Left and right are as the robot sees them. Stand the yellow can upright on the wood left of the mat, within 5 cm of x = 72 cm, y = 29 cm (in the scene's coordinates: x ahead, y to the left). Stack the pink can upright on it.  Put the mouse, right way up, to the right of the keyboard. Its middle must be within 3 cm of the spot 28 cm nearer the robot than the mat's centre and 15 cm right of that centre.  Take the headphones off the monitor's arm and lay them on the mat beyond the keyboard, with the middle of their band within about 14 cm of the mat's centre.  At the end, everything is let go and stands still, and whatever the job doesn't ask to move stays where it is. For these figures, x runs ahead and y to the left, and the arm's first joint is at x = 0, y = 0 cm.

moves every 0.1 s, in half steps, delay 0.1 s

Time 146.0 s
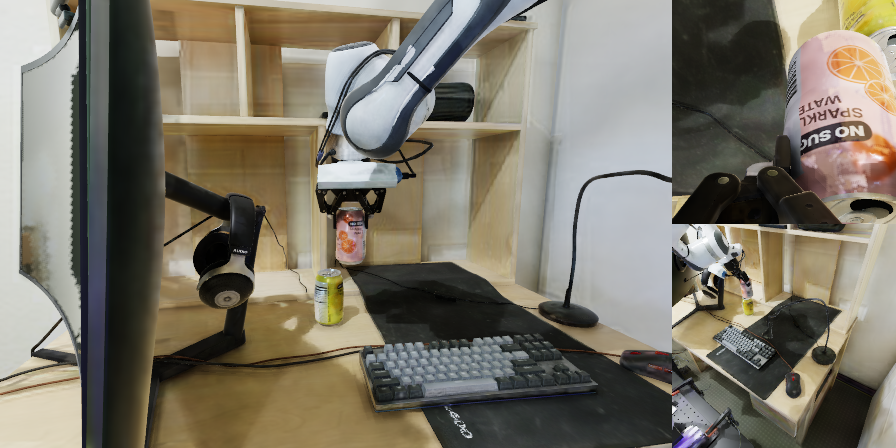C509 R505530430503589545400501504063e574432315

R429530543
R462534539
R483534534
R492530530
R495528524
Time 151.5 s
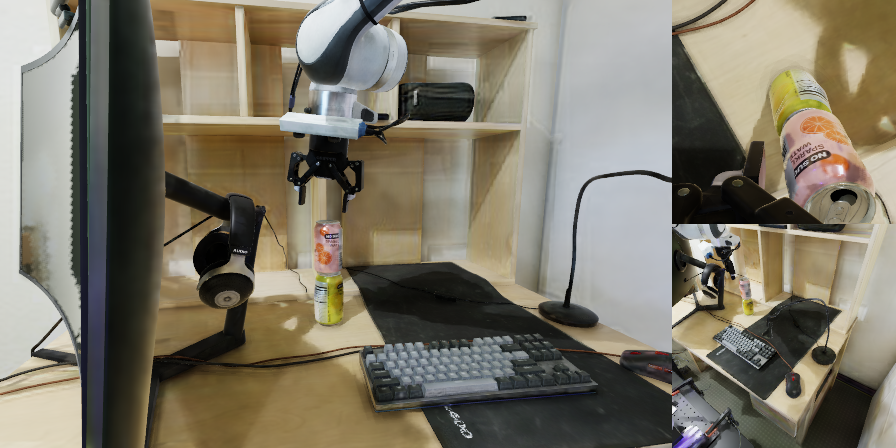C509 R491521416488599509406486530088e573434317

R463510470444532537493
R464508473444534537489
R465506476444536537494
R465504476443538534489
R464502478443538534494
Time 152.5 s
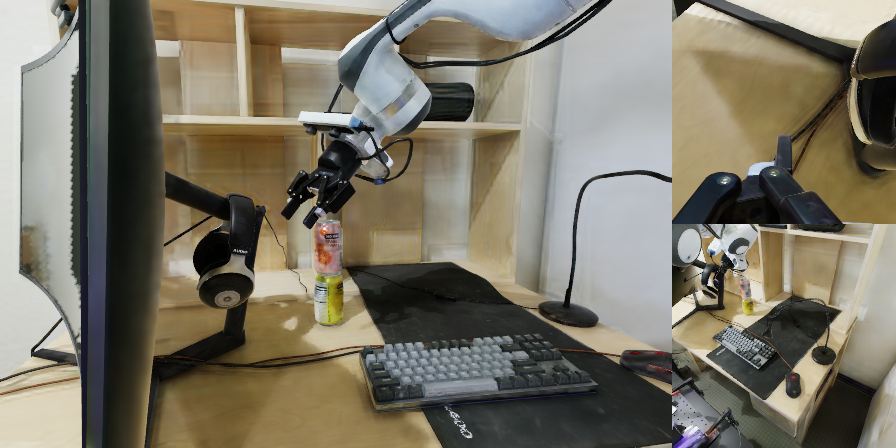C509 R478522399442569458433488573059e581444329

R453504499445534526500
R463506502454528520500
R470506505464522513500
R482506509477516506500
R492504512484512501500
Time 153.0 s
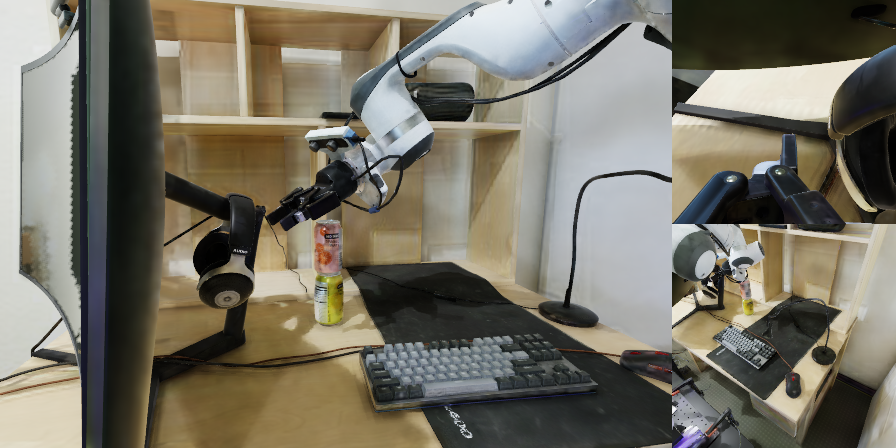C509 R470523396426546451445500583057e584451335

R497502514490510497500
R501502516493510496500
R503502517495508497500
R503504517495508497500
R503504517495508497500
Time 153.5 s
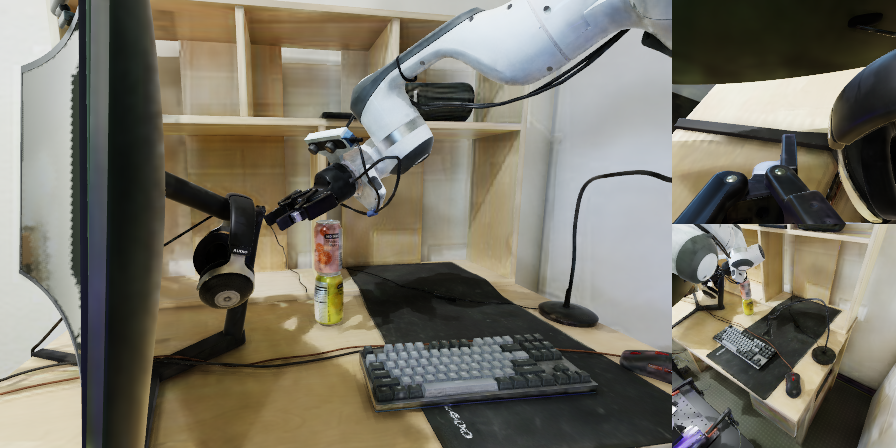C509 R470522396425543451446502584057e584452335

R500504513496506498500
R497504510
R496502504
R495502502
hold
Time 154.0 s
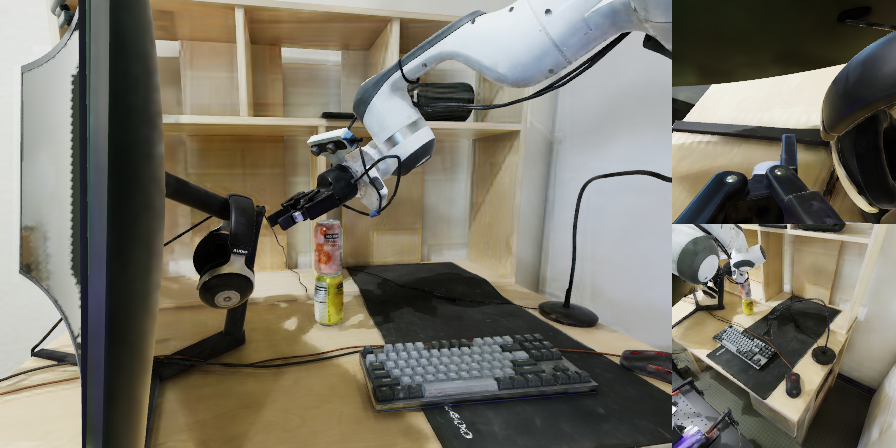C509 R470523398423543452449505586057e585453336

hold
hold
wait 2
R479526487
R459552475502496501500
R437564461
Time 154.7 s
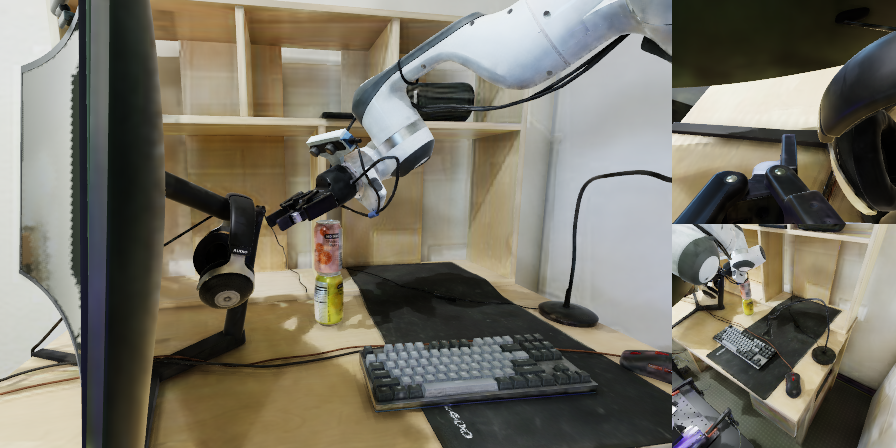C509 R469524397423543452449505586057e584454336

R426566452
R433552455
R446532460
R468514470
R486502479
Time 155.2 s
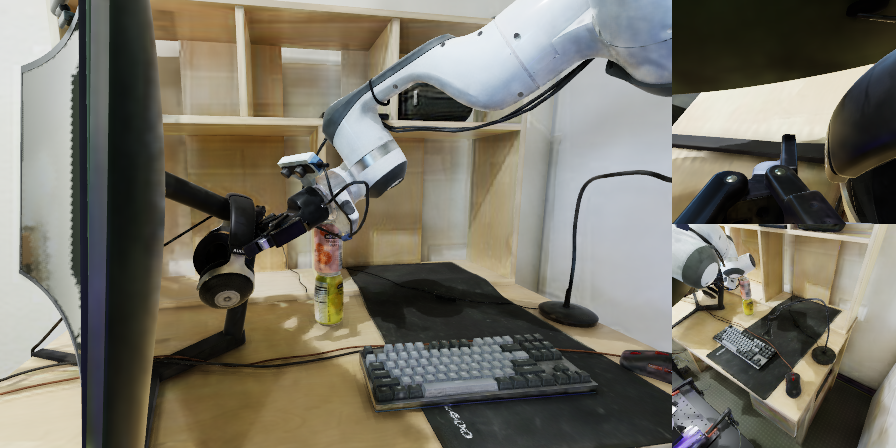C509 R456534390424543451448506585057e578458337

R499498488
R507500490
R509502491
R509502491
R509502491504500502460
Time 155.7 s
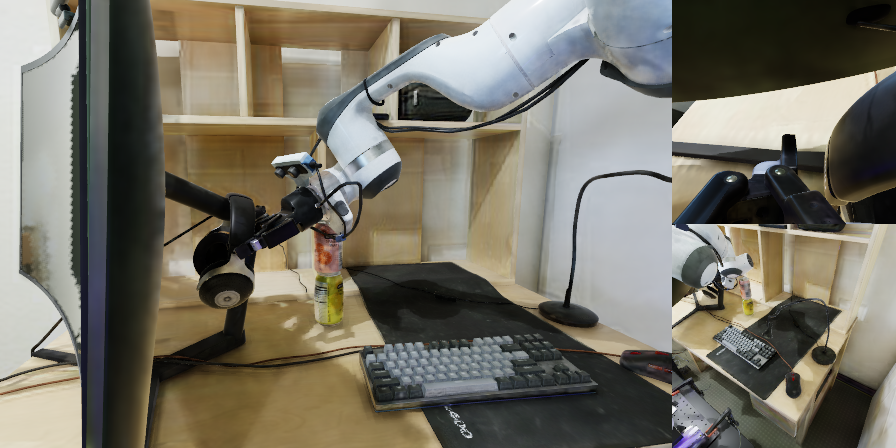C509 R454533389424543451448505585057e577458337

R509502491504500502460
R509502491504500500460
R511500492503498499460
R510496494503498499464
R507494495501500498473
